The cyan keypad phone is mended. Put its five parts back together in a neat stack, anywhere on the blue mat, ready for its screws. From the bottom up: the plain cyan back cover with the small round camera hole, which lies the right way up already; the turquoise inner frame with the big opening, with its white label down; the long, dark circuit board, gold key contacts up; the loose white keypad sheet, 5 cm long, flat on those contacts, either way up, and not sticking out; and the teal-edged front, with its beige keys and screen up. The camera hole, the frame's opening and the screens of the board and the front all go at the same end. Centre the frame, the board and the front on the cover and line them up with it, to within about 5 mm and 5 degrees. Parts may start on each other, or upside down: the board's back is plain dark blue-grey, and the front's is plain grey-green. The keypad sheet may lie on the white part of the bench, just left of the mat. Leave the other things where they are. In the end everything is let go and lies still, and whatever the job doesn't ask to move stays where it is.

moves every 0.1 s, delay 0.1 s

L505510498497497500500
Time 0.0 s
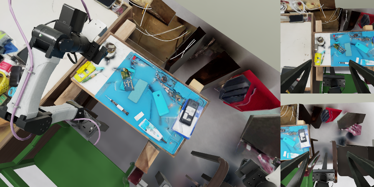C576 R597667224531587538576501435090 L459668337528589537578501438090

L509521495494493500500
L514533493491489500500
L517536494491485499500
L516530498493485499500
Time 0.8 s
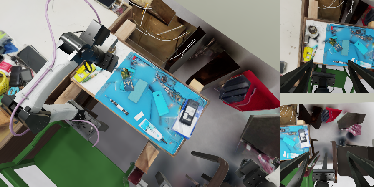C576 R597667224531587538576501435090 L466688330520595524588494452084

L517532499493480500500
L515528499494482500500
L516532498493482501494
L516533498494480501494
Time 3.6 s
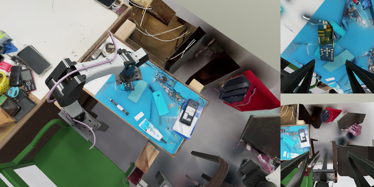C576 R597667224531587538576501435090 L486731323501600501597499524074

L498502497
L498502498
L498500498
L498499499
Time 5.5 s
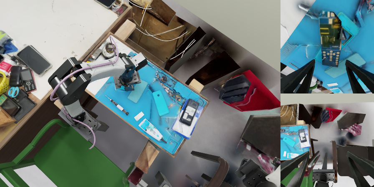C576 R597667224531587538576501435090 L484738320498600498597502525074

L501512503
L501511503
L501507503
L501505503
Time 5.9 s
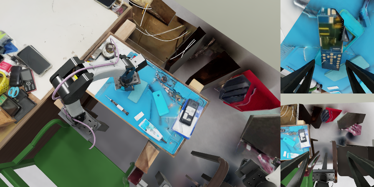C576 R597667224531587538576501435090 L484741320499600499597502525074

L500504503
L500504502
L499504502501502500495
L499503502501501500495
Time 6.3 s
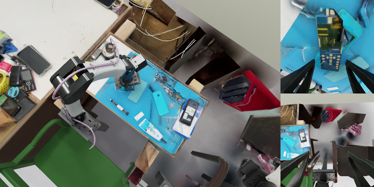C576 R597667224531587538576501435090 L484741320499600499597501524073

L499502502500501500494
L500501502500500500494
L500500502500500500494
L501500501500500500494
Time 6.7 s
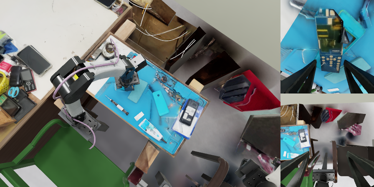C576 R597667224531587538576501435090 L484742321499600499597501523065

L501499500500500500494
L501499501500500500494
L501500501501500500494
L501499501501500500494
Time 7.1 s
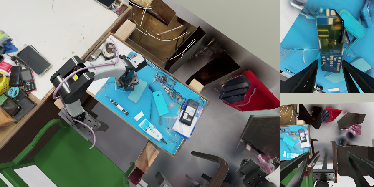C576 R597667224531587538576501435090 L484742321499600499597501523057

L501499501501500500494
L501499500500500500494
L501499500500500500494
L501499501500500500494
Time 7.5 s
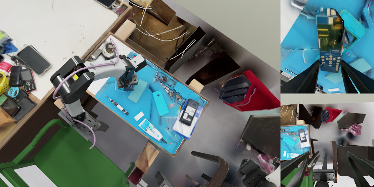C576 R597667224531587538576501435090 L483742321499600499597502523050

L502499501501500500495
L502499501501500499495
L502500501501500499507
hold
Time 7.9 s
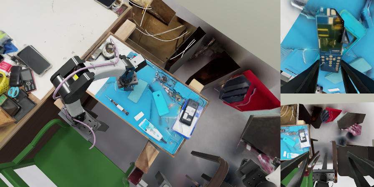C576 R597667224531587538576501435090 L483742321499600499597502523050

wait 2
L501493501
L501486501
L496479500500503500500
L491472498500506500500
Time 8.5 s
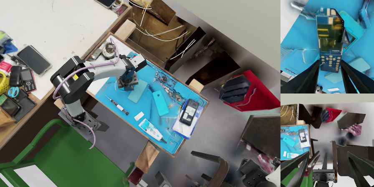C576 R597667224531587538576501435090 L484741321499600499597501523050

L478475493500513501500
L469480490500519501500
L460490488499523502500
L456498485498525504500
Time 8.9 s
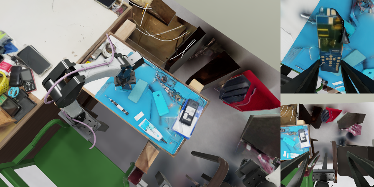C576 R597667224531587538576501435090 L480735321501600501599499512050

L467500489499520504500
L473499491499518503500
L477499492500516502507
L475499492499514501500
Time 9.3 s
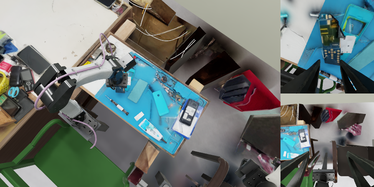C576 R597667224531587538576501435090 L471736318498600499600502493047

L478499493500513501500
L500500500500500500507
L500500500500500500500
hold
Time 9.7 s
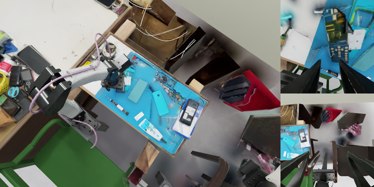C576 R597667224531587538576501435090 L467736317497600499599502485043

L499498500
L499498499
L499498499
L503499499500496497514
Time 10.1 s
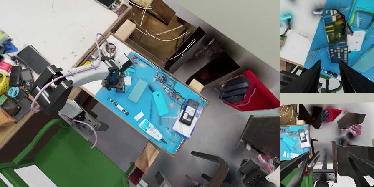C576 R597667224531587538576501435090 L467737317497600499599502485043

L508500500499493494507
L513502500498488491515
L516504500497486490510
L515506499497486490507
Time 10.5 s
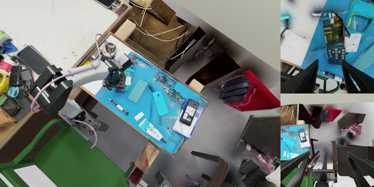C576 R597667224531587538576501435090 L470737318501600500599499490059

L509509498496489493500
L504511496496492496500
L501513496497495497500
L500513496497496498500
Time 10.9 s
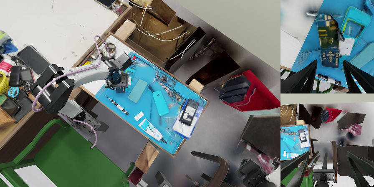C576 R597667224531587538576501435090 L473738319508600500600492499062

L500513496497497498500
L500510497498497498500
L499507496498497499500
L498505496498497499500
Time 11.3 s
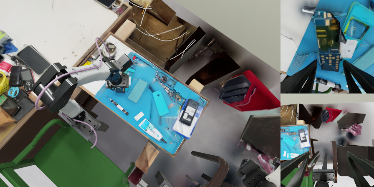C576 R597667224531587538576501435090 L474741319509600499600491500062

L498504496498498499500
L497504495497498500500
L497504495497498500500
L497503496497498500500
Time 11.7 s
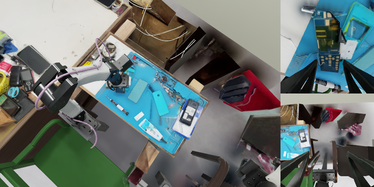C576 R597667224531587538576501435090 L474742318510600499600490501062

L497502497
L499501498
hold
hold
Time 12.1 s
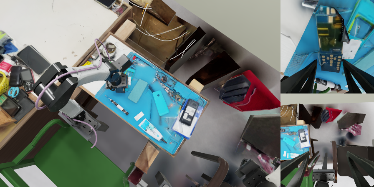C576 R597667224531587538576501435090 L473742318510599498599490503062

hold
L500501499
L501501500
L501501500
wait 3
L501501500501501500495
L501501500501500500495
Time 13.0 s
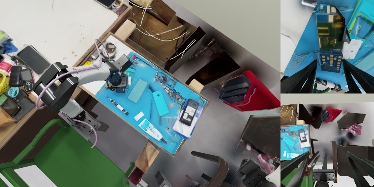C576 R597667224531587538576501435090 L473742318510599497599490503062

L501500501501500500494
L502500501500500499494
L501500501500501499494
L500500500500501500494
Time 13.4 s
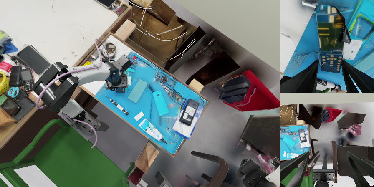C576 R597667224531587538576501435090 L473743318510599497599490503054

L500500500500501500494
L499500500500501500494
L499500500500500501494
L499500500500500501495
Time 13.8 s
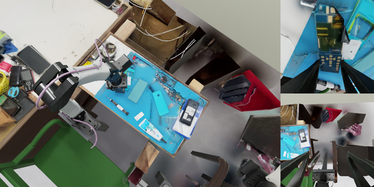C576 R597667224531587538576501435090 L473743318510599497599490503050

L499500499500500501507
hold
hold
hold
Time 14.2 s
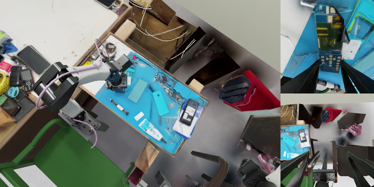C576 R597667224531587538576501435090 L473743318510599497599490503050

hold
L499493499
L500486500
L504477495501504500500
L508468491502508500500
L516471484504515500500
L519478478505520501500
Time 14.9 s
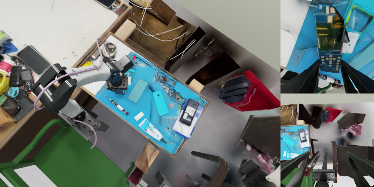C576 R597667224531587538576501435090 L475739315508600495600492498050

L519489472505524503500
L517494473505523503500
L513494486504516502500
L513495491504513501500
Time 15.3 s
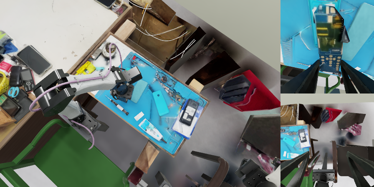C576 R597667224531587538576501435090 L480737304504600496596495473050

L512496493504512501500
L512496491504512501500
L512496491503511501500
L510495496503508500500
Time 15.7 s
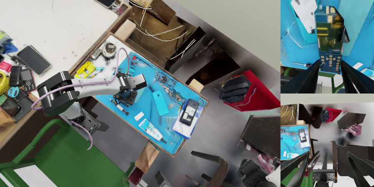C576 R597667224531587538576501435090 L483737299501600497592498461050

L509495499503506500500
L508495499502506500500
L509495498502506500500
L509495497502506500500
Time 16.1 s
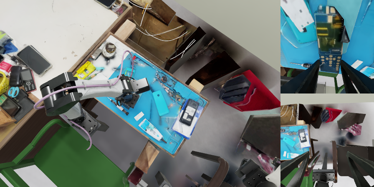C576 R597667224531587538576501435090 L485738297499600497589499454050

L508495497502506500500
L507495499502504499500
L505495502502502499500
L504494504502501499500
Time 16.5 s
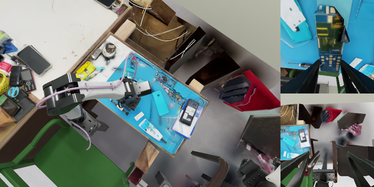C576 R597667224531587538576501435090 L486738295498600497587500450050

L504494504
L504494504
L505494504
L504495504
L502497502
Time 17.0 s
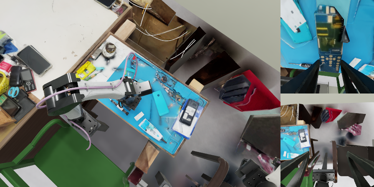C576 R597667224531587538576501435090 L487737295499600498586500449050

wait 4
L502503501
L502507501501500499500
L503509502
L502511501
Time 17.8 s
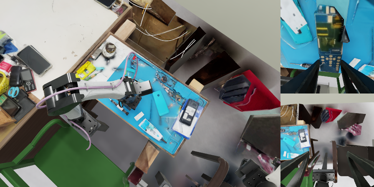C576 R597667224531587538576501435090 L487737296499600499586501449050

L501513500
L499514500
L497514499
L496514499
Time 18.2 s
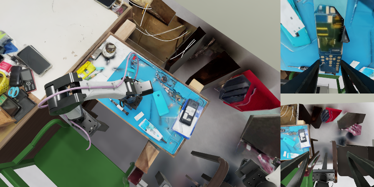C576 R597667224531587538576501435090 L488738296500600500586500449050

L496512499
L497511499
L497509499
L496509498
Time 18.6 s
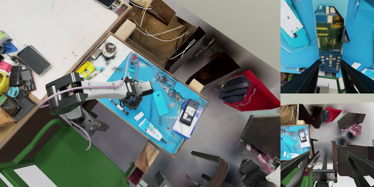C576 R597667224531587538576501435090 L489740296500600500586500449050

L495509498
L495509498
L496507498
L499503499
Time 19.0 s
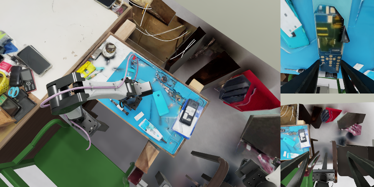C576 R597667224531587538576501435090 L488741296499600500586501449050

hold
hold
hold
hold
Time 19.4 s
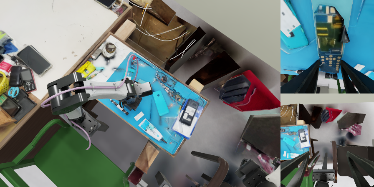C576 R597667224531587538576501435090 L488742296499600500586501449050

hold
L499500500500500500516
L499500500500500500516
L499500500500500500510
hold
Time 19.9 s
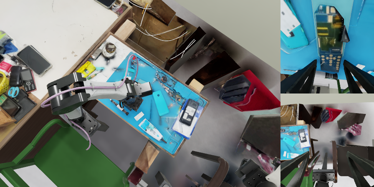C576 R597667224531587538576501435090 L488742296499600500586501449065

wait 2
R495502505503500503500 L500493500
R490504509505501506500 L500487500
R482507517509501512494 L500478506500499499500
R476508522513502516494 L500470511500497498500
R474506525514501517494 L500472525500494498500
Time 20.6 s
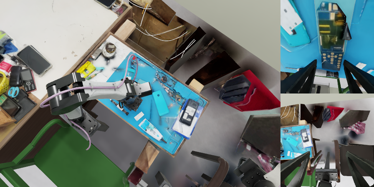C576 R595670226525588540575509434086 L487740296498600499586501449065

R475504524514501516500 L496480538500490498500
R478500522513501514500 L492488540500490500500
R478500522513501514500 L491493540500491500506
R478500521512501513500 L494495538500493500506
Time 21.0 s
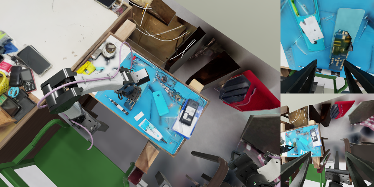C576 R589673232512587549571527435082 L485735307500600500591500460066

R479500519511501513500 L495497537500493500500
R484497515510501510500 L497498528499496500500
R484497515510500510492 L498497522499497500500
R483498516509500510492 L499497518
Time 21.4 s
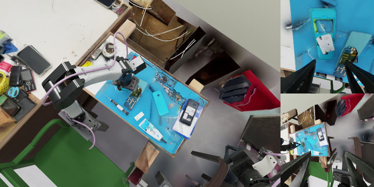C576 R584675237502584555565540436080 L483735317500600500595500467070

R482498516509499510500 L500497517500498500500
R484497514508499508500 L500497516
R488496511507499507500 L500497513500498499500
R488496510507499506500 L501497510
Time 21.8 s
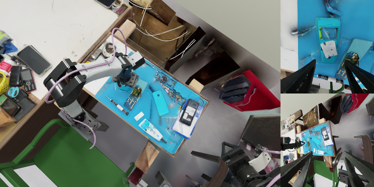C576 R580676240495581559561549438074 L482736321500600500595500469070

R489496510506499505500 L502497507
R488498510506499506500 L503497505
R488496510506499505500 L503497505
R490496507505499504500 L503496505
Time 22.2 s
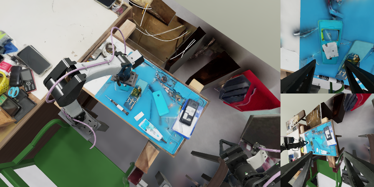C576 R578677242491578562558554439074 L481736322500600500595500470070

R492495505505499502500 L503497504
R494494503504499501500 L502498502
R495494503503498501500
R495495503503498501500
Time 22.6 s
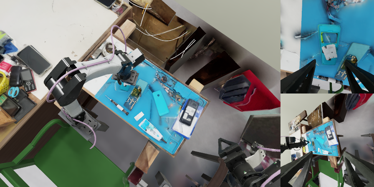C576 R577677243489577563556557440074 L482735324500600501596500470070

R495495503503498501500
R496495502
R497496501
R499497501
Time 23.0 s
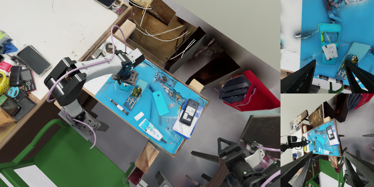C576 R576677244488576564556559442074 L482735324500600500596500470070

R499498500
hold
hold
hold
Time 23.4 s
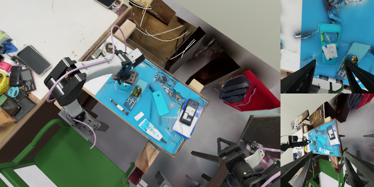C576 R576676244487575565557559442074 L482735324500600500596500470070

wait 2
L499507500
L499512500500501501500
L499516500
L498515499
L498514498
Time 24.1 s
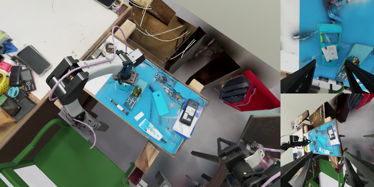C576 R576676244487575565557559443074 L482737324499600500595501470070

L497513498
L497514498
L497515497
L497515497
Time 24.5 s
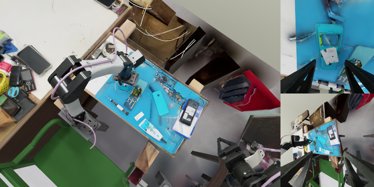C576 R576676244487575565557559443074 L482740324499600500595501470070

L497512497
L497508498
L497506498
L497505497499500500495
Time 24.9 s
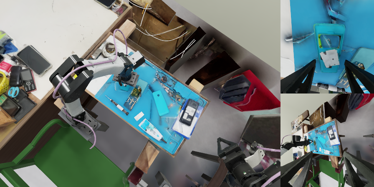C576 R576676244487575565557559443074 L482742324499600500595500470070

L496505497499500500495
L496505496499500500494
L497504497500500501494
L498502498500500500494
